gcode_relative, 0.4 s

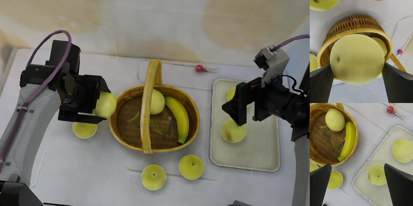R 284 -216 245, 63 51 -58, 50 -85 -20, 86. L 308 133 153, 21 -19 -96, 96 -13 24, 73. Camera 3 4 864, 40 -2 -92, -1 -100 2

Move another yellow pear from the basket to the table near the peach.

T1 G91 G1 X0.0 Y0.0 Z0.0 A0.0 B0.0 C0.0 S87.0
T2 G91 G1 X11.4 Y43.3 Z-11.1 A-2.4 B0.3 C-2.1 S55.2
